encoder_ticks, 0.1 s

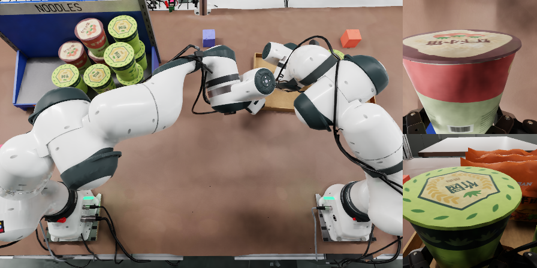R joints 51 54 -37 -103 -33 120 133, 588 -551 32, 2 -89 -45, -100 -3 0, 80. L joints -78 39 16 -84 18 116 10, 388 -59 152, 35 24 -91, -93 -6 -37, 78. Camera -91 13 1034, 35 1 -94, 0 -100 -1
2629,2667,1624,880,1678,3417,3564,80,1157,2487,2231,1092,2248,3372,2160,78

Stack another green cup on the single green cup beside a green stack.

2644,2626,1610,859,1672,3407,3549,39,1243,2368,2212,1063,2135,3258,2287,38
